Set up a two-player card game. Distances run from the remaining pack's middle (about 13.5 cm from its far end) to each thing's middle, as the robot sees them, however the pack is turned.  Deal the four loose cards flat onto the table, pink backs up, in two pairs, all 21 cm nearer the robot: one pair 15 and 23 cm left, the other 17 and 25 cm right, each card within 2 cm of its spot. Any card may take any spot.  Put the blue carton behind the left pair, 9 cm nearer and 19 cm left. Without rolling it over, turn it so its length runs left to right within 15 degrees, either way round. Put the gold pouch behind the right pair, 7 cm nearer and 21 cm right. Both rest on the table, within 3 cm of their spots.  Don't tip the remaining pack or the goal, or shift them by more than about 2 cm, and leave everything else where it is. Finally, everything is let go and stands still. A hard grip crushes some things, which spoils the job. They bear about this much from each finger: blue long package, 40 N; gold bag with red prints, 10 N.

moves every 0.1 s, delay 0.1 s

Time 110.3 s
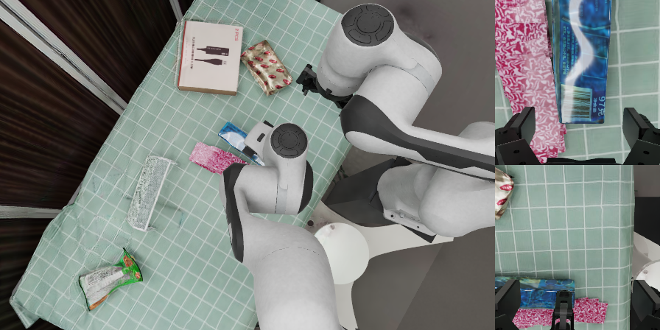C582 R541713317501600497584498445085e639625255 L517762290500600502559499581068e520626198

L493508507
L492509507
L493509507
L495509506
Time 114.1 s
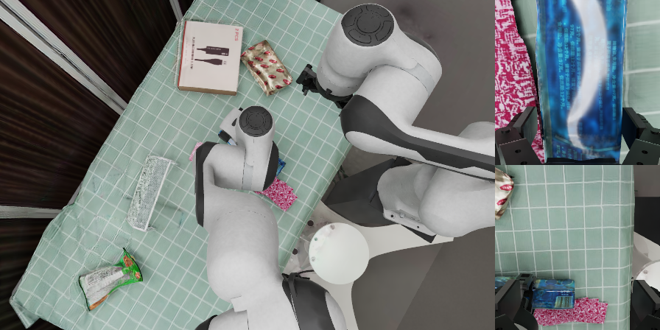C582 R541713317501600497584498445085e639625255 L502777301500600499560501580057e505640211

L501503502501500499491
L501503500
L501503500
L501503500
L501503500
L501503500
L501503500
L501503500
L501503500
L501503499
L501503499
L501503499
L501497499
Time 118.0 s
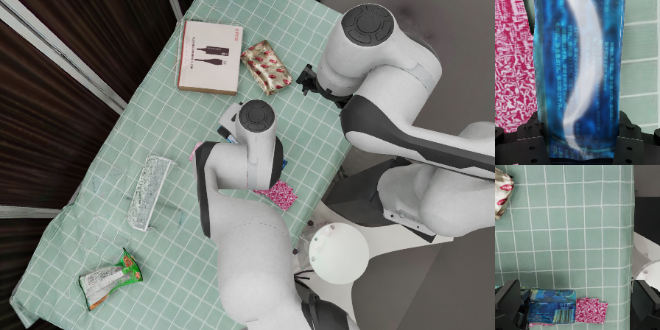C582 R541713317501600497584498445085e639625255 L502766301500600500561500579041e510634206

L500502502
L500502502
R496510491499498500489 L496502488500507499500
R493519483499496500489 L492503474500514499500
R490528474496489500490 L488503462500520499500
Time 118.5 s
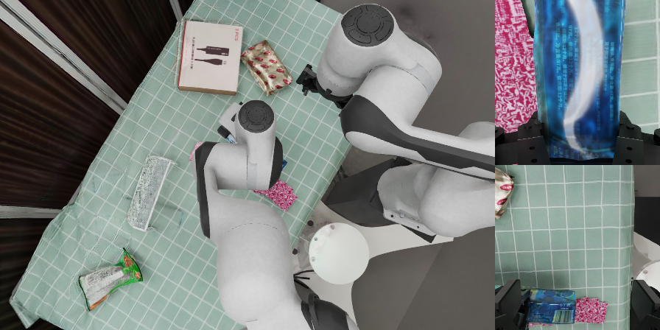C582 R541713317501600497584498446079e639625255 L502766301501600500564500577041e510634206

R487536468494484499500 L487502452500523500500
R487537467492480499500 L488499449500525502500
R486537470491478499500 L490495449500526503500
R487535473490477499500 L492493450500526504500
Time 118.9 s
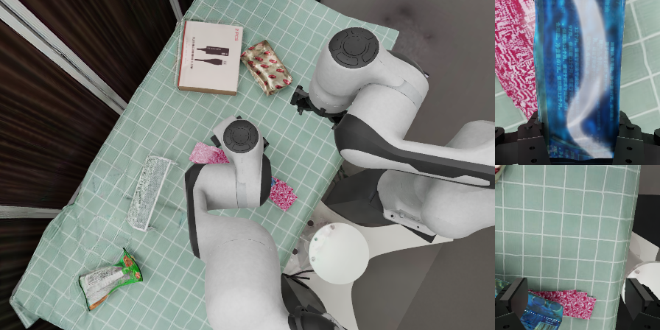C582 R538721309502600494591495459074e638624258 L498769291504600501580496560041e507632201

R488533475489477499500 L492492451500527504500
R488532476489477499500 L492493452499527504500
R489531476489478499500 L491495453499527504500
R489530476490478499500 L491496454499526504500
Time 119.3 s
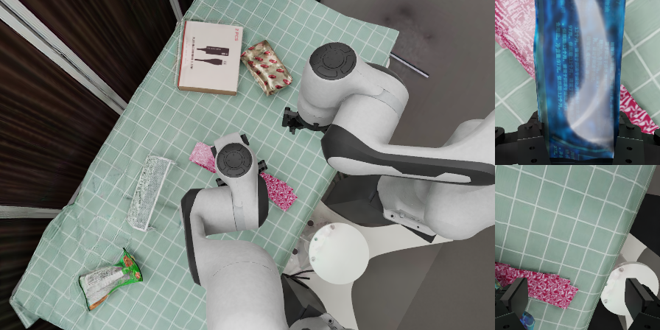C582 R536729302506599487598492482074e633621264 L495768280504600501594496534041e510628194

R489529476490478499500 L491496455499526504500
R489528477490477499500 L491496454499527504500
R488527478489477499500 L491497454499527504500
R487527479489478499500 L490497453499527505500
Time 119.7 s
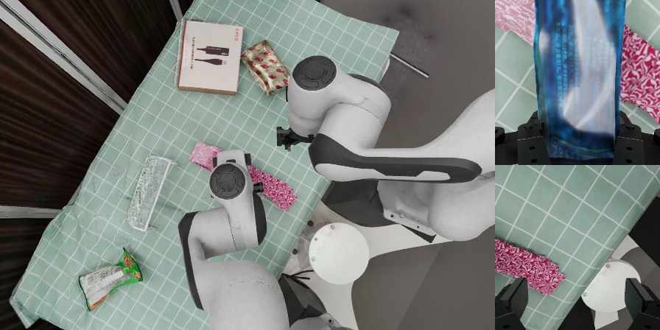C582 R534736295510598481599490506074e626619269 L492768270505600501600495507041e513625189

R486526479490478499500 L490498452499526505500
R485526479490478498500 L489498450499526505500
R485527479490477498500 L488499449498527506500
R485527479490477498500 L487501446498527506500
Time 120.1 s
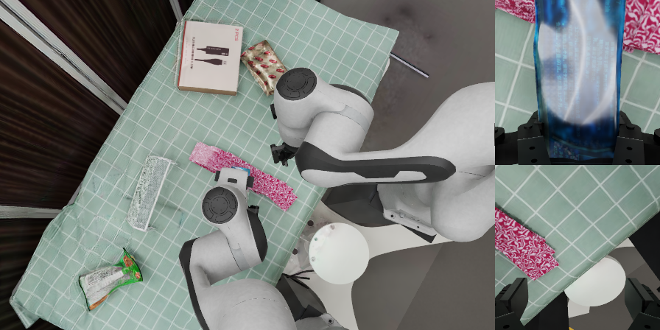C582 R532742289516596476595491529074e618617273 L490768260506600502598495479041e518623185

R485529479490478498500 L486502444497527506500
R485529479490479498500 L486506442497522506500
R485528479491480498500 L485508441497517506500
R487524483493484499500 L488508450497511506500
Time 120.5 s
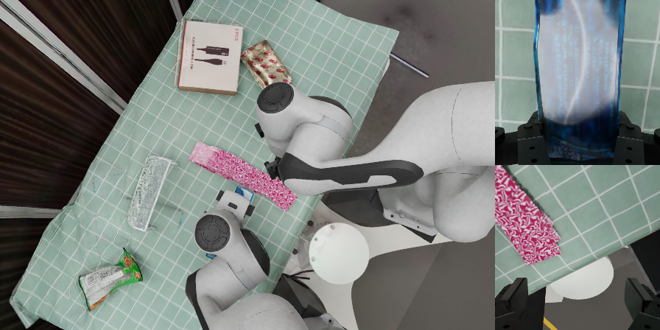C582 R530749283523593473586493551074e607617275 L486770247505600502589497454041e525620184

R486526481492483499500 L491512460497506505500
R486528478492482499500 L493517470497503504500
R486534473492482499500 L495517479498502503500
R485540469492482498500 L500518488
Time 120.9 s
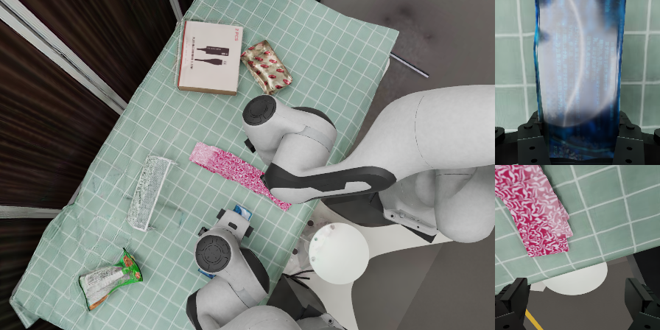C582 R527755278529591472575497566074e597618276 L482773236500600499585500447041e525620183

R488535475494487498500 L505516495
R491536478496492498500 L507512499
R493534482497497499500 L507507501
R496531483 L505504502
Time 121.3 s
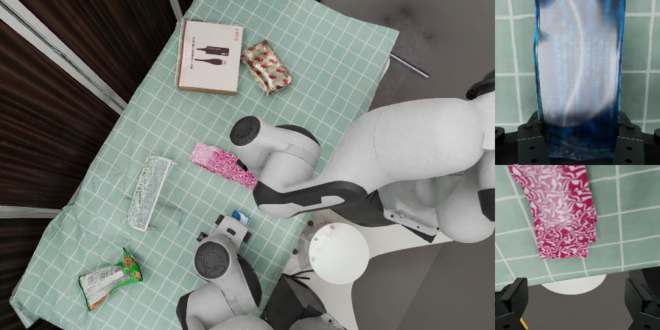C582 R525764271534590472567499575074e586621276 L482777233501600500585500447041e519622181

R497527484 L503502501
R499524487 L502501501
R500521489 L502501500
R501518491
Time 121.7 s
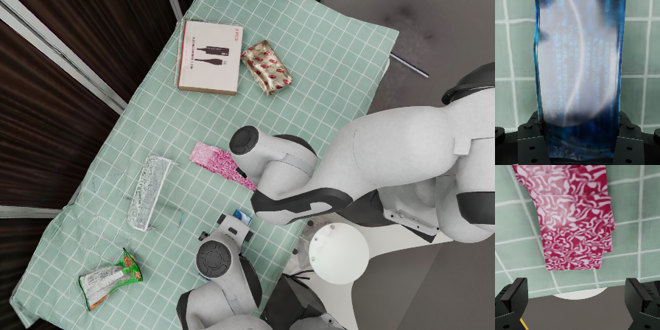C582 R525771268534590471566499575074e580623276 L483777234501600500585500447041e518622181

R501517492
R502515493
R502515493
R503515492
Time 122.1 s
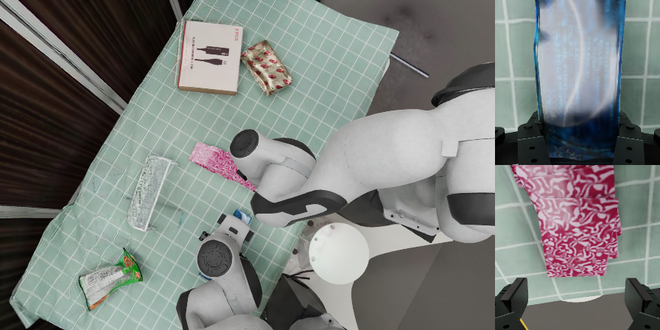C582 R525774267534589471566499575074e577624275 L483777234500600500585500448041e518622181

R504514492
R504512493 L500501500500500500540
R503510494 L500501500500500500540
R503508495 L500500500500500500538
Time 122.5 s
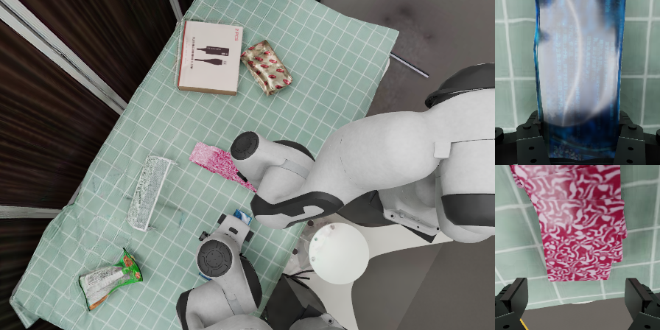C582 R526776266534589471566499575074e575625275 L483777234500600500585500448049e518622181

R503507496 L500500501500500500525
R503506496 L500500501500500500512
R502505498
R501503499
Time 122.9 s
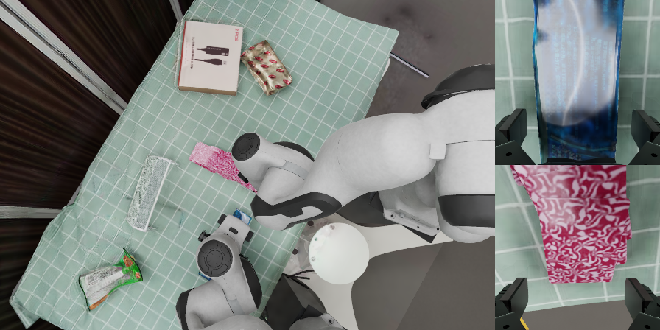C582 R526777265534589470566500575074e574625275 L483777234500600500585500448081e518622181

hold
hold
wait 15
R501501500 L500490500
R503503499500499500500 L500479500
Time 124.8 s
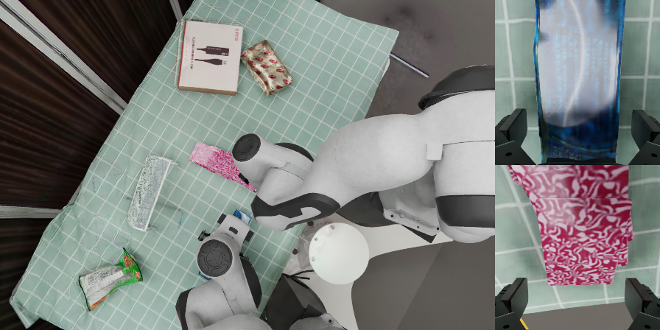C582 R527778265534589470566500575074e574626275 L483777234500600500585500448081e518622181

R504505499 L500470498
R505506499 L496465490497502503500e592489519
R506506499 L494464485495502505500e593492517
R507507499 L493466485495502506500
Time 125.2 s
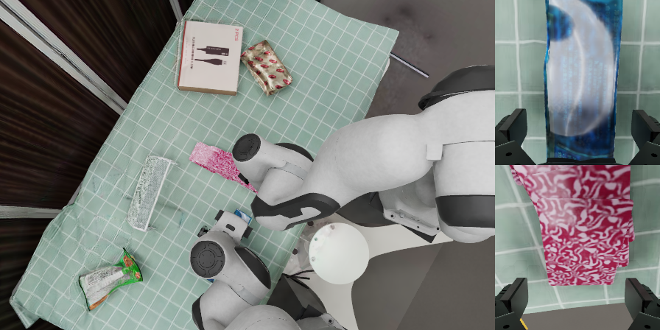C582 R526778265534589470566500575074e574626275 L484772237506600503586497449081e527620183

R507507499 L495473488496502506500
R507507499 L496478490498502504493
R506507499 L498483491499501503493
R506507499 L499485491499501502495
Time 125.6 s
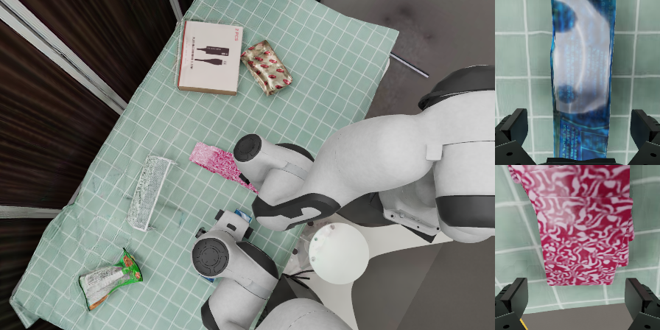C582 R527778265534589470566500575074e574626275 L483765236502600500586499448076e543619185

R506507499 L499486491
R506508499 L500485492
R505507499 L499484493
R503506500 L500486493
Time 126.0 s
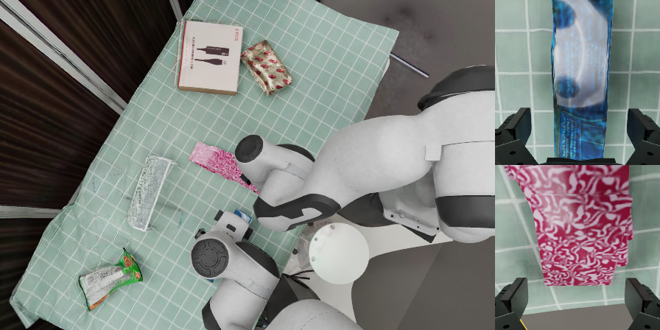C582 R528779264534589470566500576074e573626275 L483763235501600500586499449074e547619185

R502504500 L500489493
R501503500 L500492493
R501502500 L500494493
L501494493
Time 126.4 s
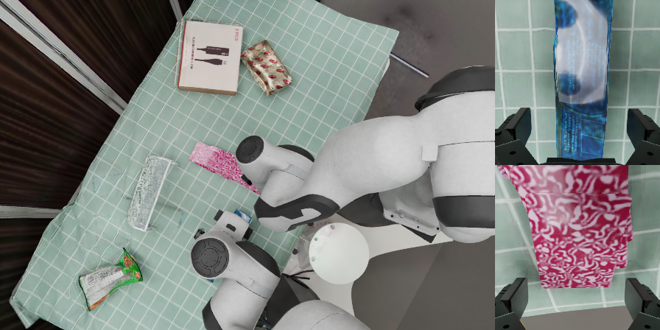C582 R528780264534589470565500576074e573626275 L482761235501600499586499448074e550619185

L501495493
L500495493
L499496494
L500498494
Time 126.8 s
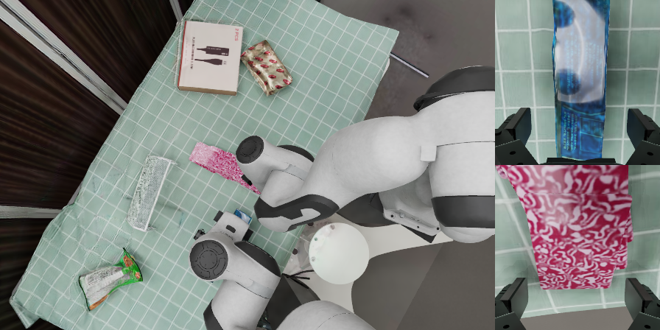C582 R529780264534589471565500576074e572626275 L482760235501600500585499448074e552619185

L501500496
L502502497
L502502500
L501502501
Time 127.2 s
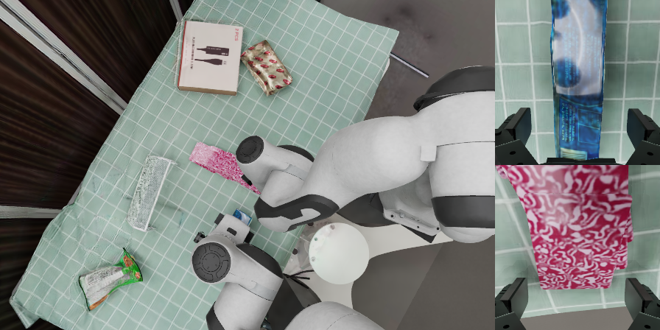C582 R529780264534589471565500576074e572626275 L482759233500600499585500448074e555620185

L500501502
L500501502
L500501502
L500501502
L499501502
L499501502
L499501502
L499501502
R500500500500499500474 L499501501
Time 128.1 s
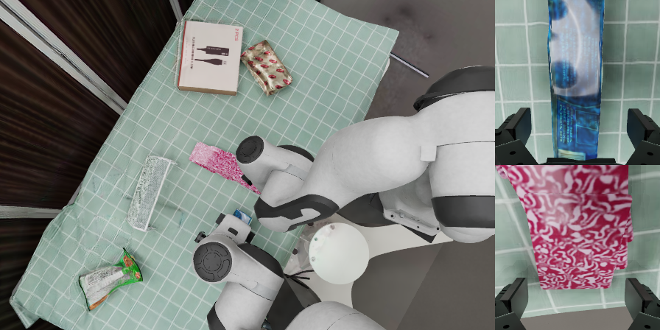C582 R529780264534589471565500576074e572626275 L483759233500600499585500447074e555620185

R500500500500499500474 L499501501
R500500500500500500476 L499501501
R500500500500500500490
hold
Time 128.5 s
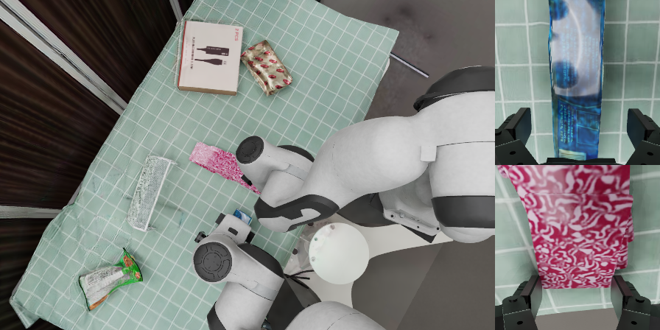C582 R529780264534589471565500576053e572626275 L483759234500600499585500447074e555620185

hold
hold
hold
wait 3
R500495500
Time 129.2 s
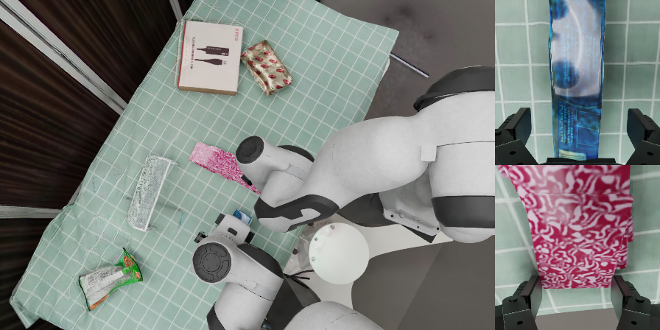C582 R529780264534589471565500576053e573626275 L483760233500600499585500448074e555620185

R500490500
R503481504
R506472508
R506472508
R507476509
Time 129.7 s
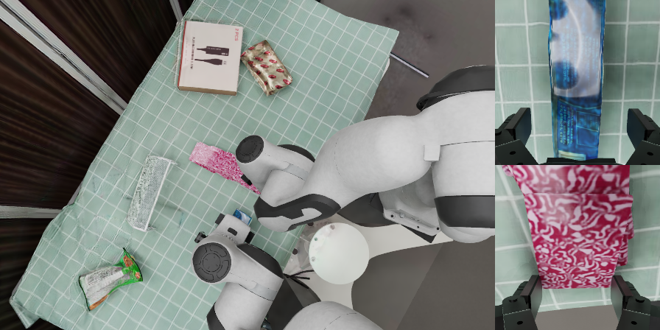C582 R528779264534589470565501576053e574625275 L483760234500600499585500448074e554620185

R508482508
R509488507
R508490506
R508491506
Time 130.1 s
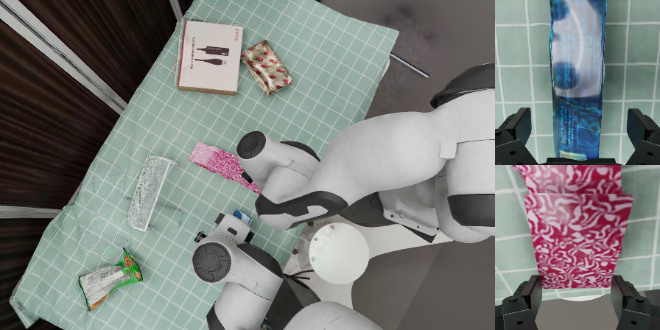C582 R528776265533589469566502576053e577624275 L483760234500600499585500448074e554620185

R506491505
R504493504
R502495502
R500498500
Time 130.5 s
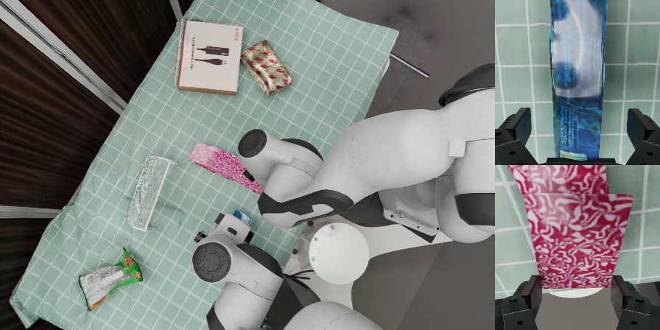C582 R530774266534589470565500576053e579623275 L483760234500600500585500448074e554620185

hold
R499502500
R499502500
R499502499
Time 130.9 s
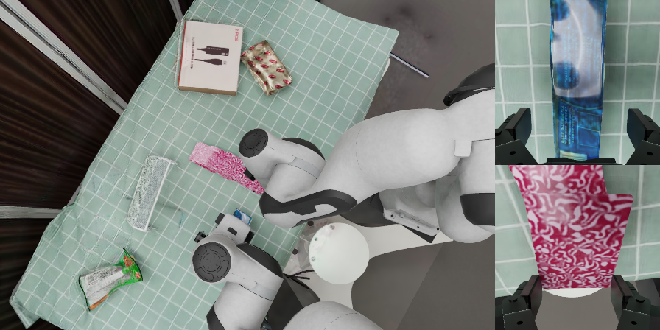C582 R530773266534589471565500576053e581622275 L483760234500600500585500448074e555620185

R499502499
R499502499
R499502499
R499502499
R499502499
R504502504500500500477 L510500507499496499500
R508503508 L520500515498493499500
R516503516 L527499520495486498500
R521502523500498500490 L530498521494481498500
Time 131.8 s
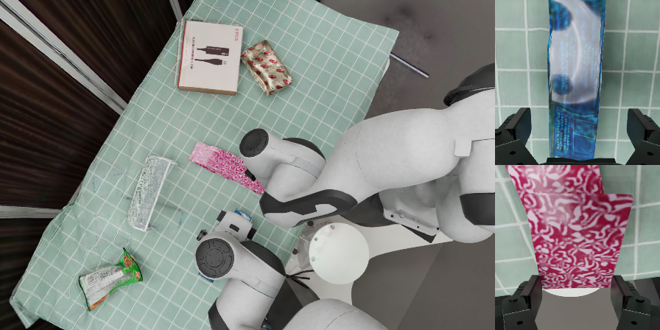C582 R531773267535589471565499576053e581622275 L485760236501600498588499452074e555620185

R524501528500497501490 L527497519492478498500
R526499529499496502490 L522496515491476499500
R527497529499496503490 L518496512491476499500
R527496528499496504490 L515495509490476500500
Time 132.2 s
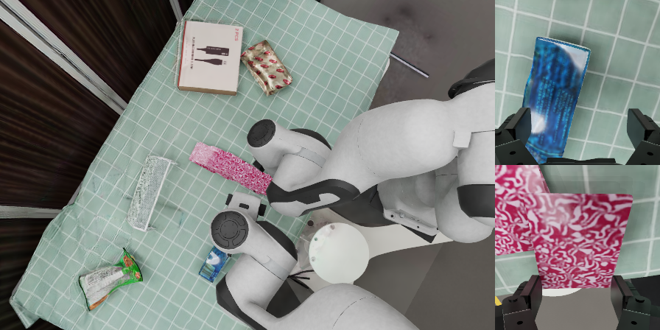C582 R538775274538588472564497577053e581622277 L496761243506600493596492473074e557621187

R527495528499495504490 L514496508489476500500
R527495527499495505490 L514496507489476500500
R526495527499495505490 L514497508489476500500
R526496527499495505490 L514497508489477500500
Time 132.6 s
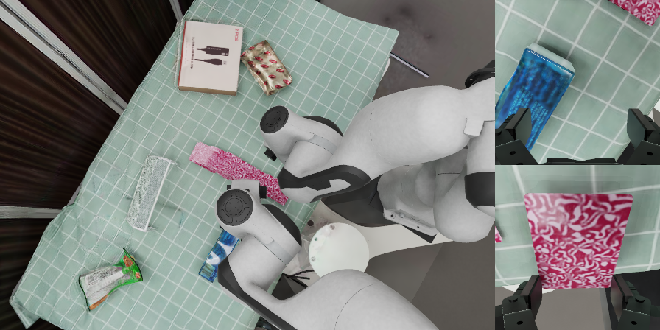C582 R546775283539588473561497579053e585621279 L502760248511598486599489500074e558622190

R526496527500495504490 L514498508489477499500
R526496527500495504490 L514498509490476499500
R526497527499495504490 L515499510490476498500
R526497526499495505490 L516500510490476498500
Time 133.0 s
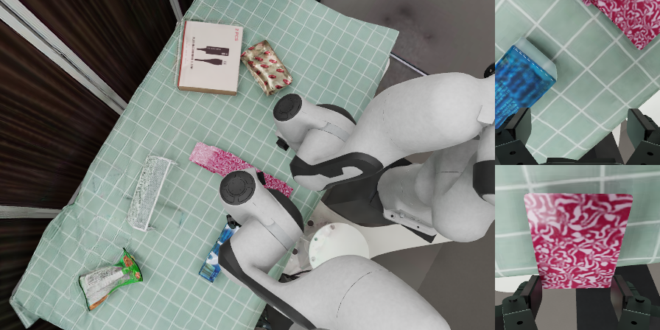C582 R555775291541588475558497582053e589620281 L507760251516597481596490526074e557623194

R526497526499496505490 L518501512491476497500
R526497526499496505490 L519502513491475497500
R525498525499497505490 L520503514492474496500
R525499525499497505490 L519505514491474497500
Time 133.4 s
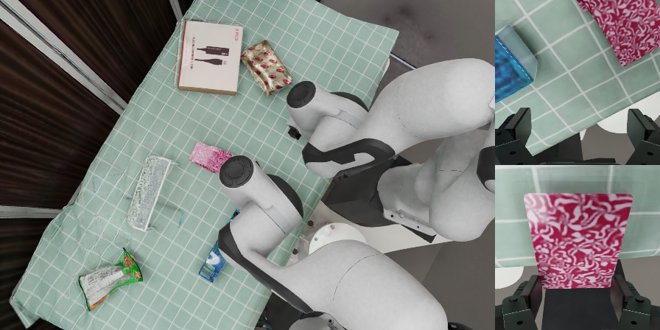C582 R563775299541588476555497584053e592620283 L512760256523594477586491550074e556624198

R522500522499498505490 L516509513490475498500
R520501520499498505490 L514513513489475499500
R515503516499498504490 L510520513488475500500
R512504513499498504490 L508525513487476501500
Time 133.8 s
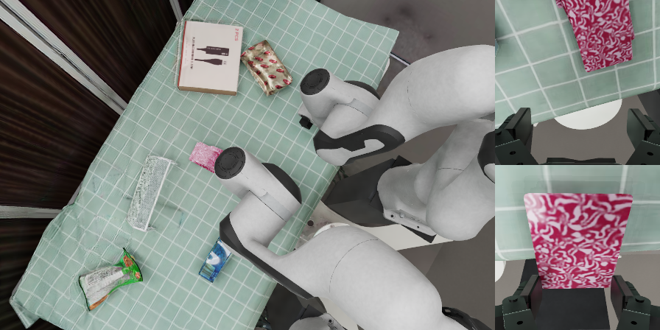C582 R570776306541588476554498584053e594619285 L520761262536591480568489572074e555626203

R508505508500498504490 L506533513488481502500
R505507506500499504490 L504537512490487503500
R503507504499499503490 L503537511492491504500
R502507503499498503490 L500530506493495504500
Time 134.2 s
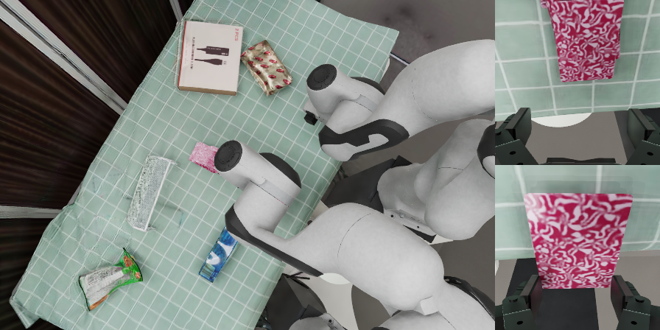C582 R572777308540588476554498584053e595619286 L524767268542589481553493585074e559632212

R502507503499498503490 L500527502494497503500
R502508503499498503490 L500523500495498502500
R502508503 L500521498496498502500
R502508503 L499520497497499502500
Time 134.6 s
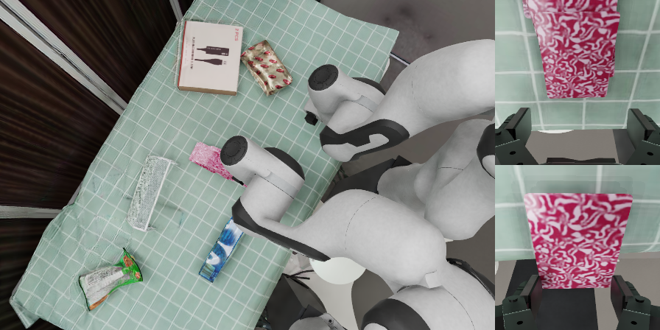C582 R572777309539589477554498584053e595619286 L526773270541589480551497586074e562637218

R501508503 L499519497497499502500
R501507503 L497516497497500502500
R501508503 L496516496498500502500
R501508503 L496517495498500502500
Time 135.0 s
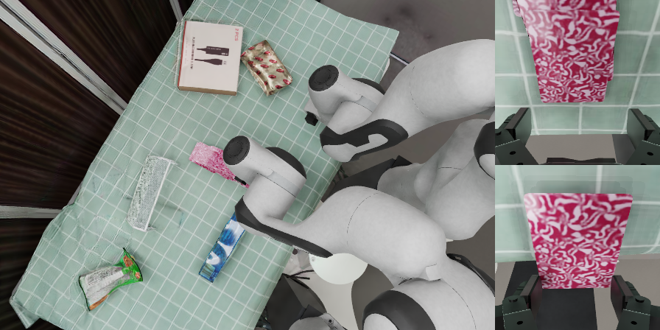C582 R573778309539589477553498584053e594620286 L527775270541589479550497587074e563639220

R501508503 L497518494
R501508502 L496517494498500502500
R500507502499500502522 L494515494498501503500
R500506502499500502522 L493513495498501503500
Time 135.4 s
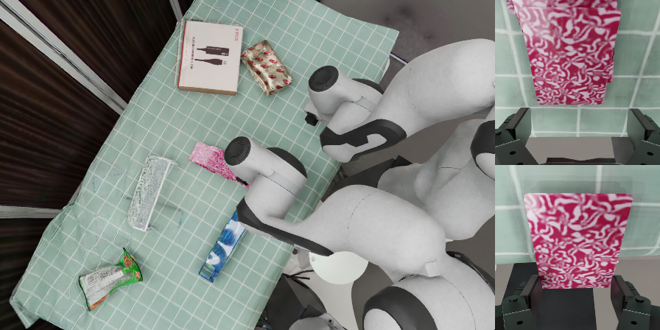C582 R573779309540589477553498585053e593620287 L528777270542588479549497587074e564640221

R500505502499500502522 L493512496499501503500
R500505502499500502514 L493511496
R500505502 L493511496
R500504500 L493511496
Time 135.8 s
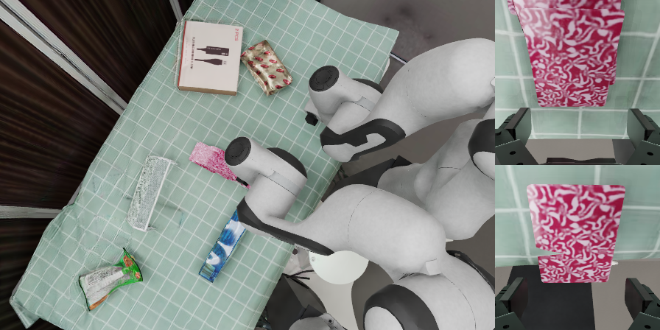C582 R573779309539589477553499585074e593620287 L528778270542588479549498587074e564641221

R500502499 L495508497
L497505499
hold
L501499501
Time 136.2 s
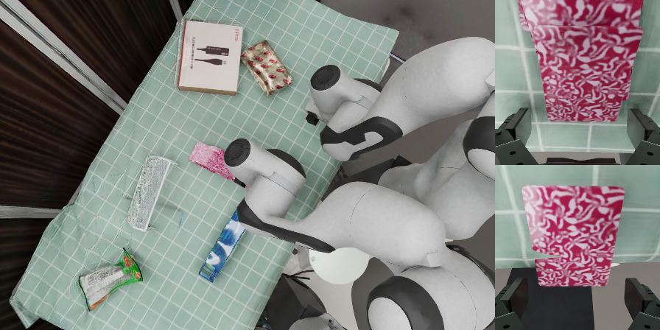C582 R573780309538589476553500585074e592620288 L526781269540589477550500587074e566643223

L502497501
L502497500
L502497499
L501498499
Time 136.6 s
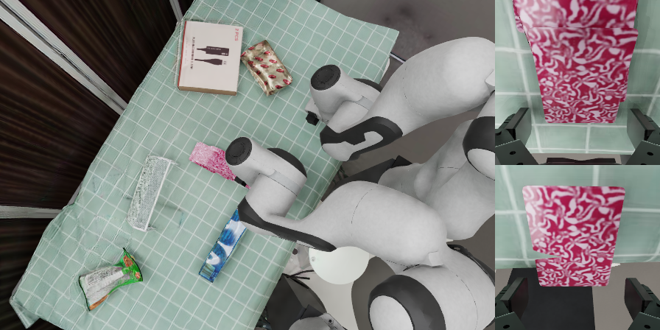C582 R573780309538589476553500585074e592620288 L526781269539589477550500586074e566643223

L501498499
L500498499
L500498499
L501498499
L501498499
L502498499
L502498499
L502498498
L502498498
L502499498
L502499498
L501499499
hold
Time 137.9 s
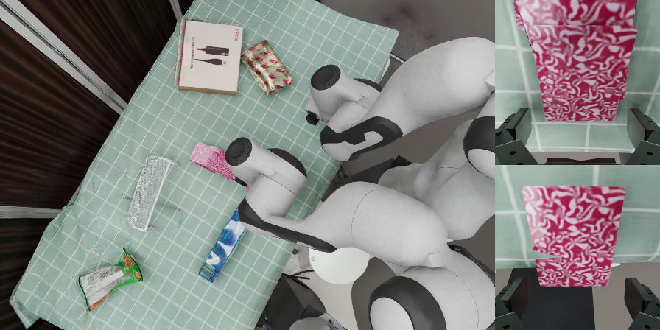C582 R573780309538589476553500585074e592620288 L526780269539589478550500587074e566643223

hold
hold
hold
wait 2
L499500500500500500474
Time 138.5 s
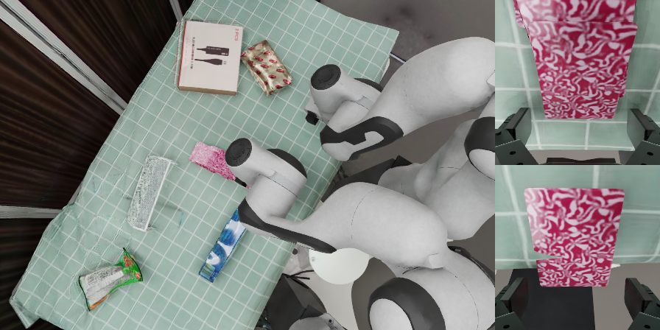C582 R573780309538589476553500585074e592620288 L527780269540589478550499587074e566643222

L499500500500500500474
L499500500500500500477
L499501500500500500493
L501502499
